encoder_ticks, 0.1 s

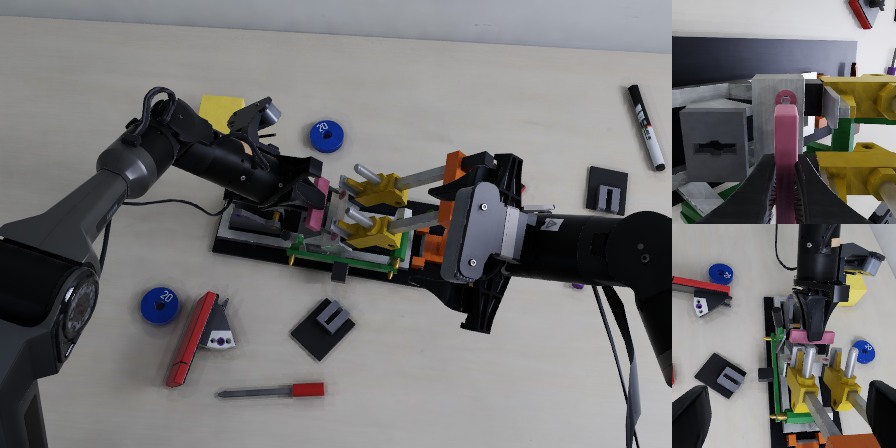R joints 16 80 -68 46 59 -89, 287 -81 287, 27 70 -66, 96 -13 26, 83. L joints -12 121 -84 -55 59 21, 404 59 106, 4 -71 -71, -5 -71 71, 11. Camera -1 -14 951, 40 4 -91, 10 -99 0
2228,2954,1269,2571,2723,1034,83,1909,3425,1094,1419,2714,2283,11

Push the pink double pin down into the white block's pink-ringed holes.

2228,2954,1269,2571,2723,1034,84,1906,3427,1096,1417,2708,2285,0
